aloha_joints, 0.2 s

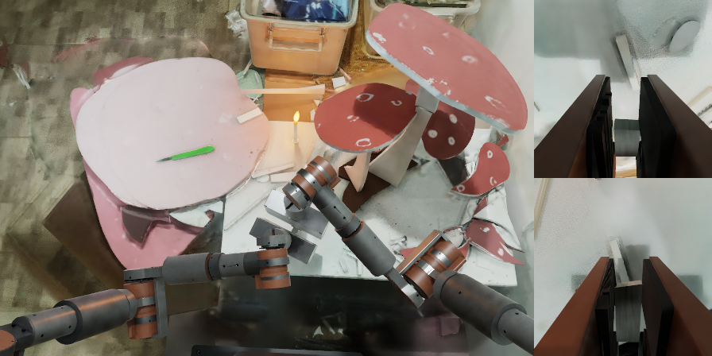R joints -50 103 59 -77 2 113 71, 422 -39 98, 16 -8 -98, -43 -90 0, 14. L joints -116 -106 158 -91 -2 102 123, 379 -19 90, 31 -15 -94, 44 90 0, 13. Camera 23 14 1201, 43 3 -90, 4 -100 -1
[-2.025, -1.859, 2.762, -1.581, -0.034, 1.780, 2.140, 0.18, -0.875, 1.803, 1.033, -1.339, 0.032, 1.965, 1.242, 0.19]

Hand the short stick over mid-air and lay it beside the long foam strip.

[-2.025, -1.859, 2.762, -1.581, -0.034, 1.780, 2.142, 0.11, -0.875, 1.803, 1.033, -1.339, 0.032, 1.965, 1.242, 0.14]
